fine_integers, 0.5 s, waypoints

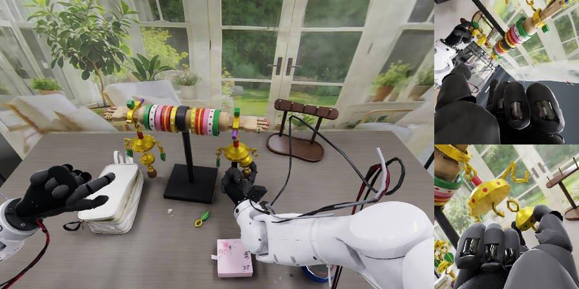R 602 -93 136, 83 -44 33, -51 -85 15, 42, tips -26 -124 208, -13 -173 204, -10 -117 108, 4 -115 106, 15 -113 97. L 395 232 281, 48 -73 -48, 20 -44 87, 48, tips -29 129 200, -12 177 193, -8 129 111, 4 125 96, 20 119 86. Camera 87 -21 690, 73 2 -68, 2 -100 -1
60150,-9334,13623,15461,-2593,20951,4242,-2552,-12402,20844,-1335,-17265,20353,-956,-11737,10812,427,-11535,10647,1517,-11273,9653,39531,23224,28072,20323,5211,4015,4826,-2864,12938,20017,-1232,17710,19274,-819,12869,11093,428,12516,9644,2033,11861,8630

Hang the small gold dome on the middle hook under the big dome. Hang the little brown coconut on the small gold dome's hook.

60429,-7586,13741,15442,-2613,20977,3446,-2609,-12371,20850,-1359,-17301,20365,-970,-11745,10795,424,-11537,10643,1509,-11278,9642,39531,23227,28091,20312,5220,4011,4990,-2831,12955,20012,-1203,17662,19257,-811,12865,11103,435,12511,9654,2025,11866,8617
